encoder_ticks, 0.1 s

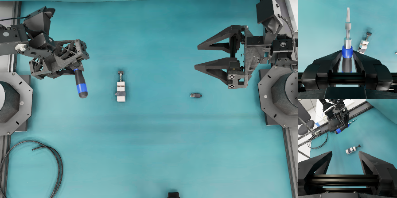R joints -9 -39 56 7 1 16, 48 -128 267, 13 94 -32, 89 -25 -38, 58. L joints 19 -20 45 -6 50 -83, 74 197 125, 1 -28 -96, 27 -92 27, 22. Camera -153 -2 784, 20 -1 -98, -3 -100 0
1944,1607,2682,2127,2063,2234,58,2269,1816,2561,1974,2617,1104,22

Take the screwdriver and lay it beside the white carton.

1885,1710,2581,2147,2150,2382,56,2363,1822,2523,1810,2488,1366,0
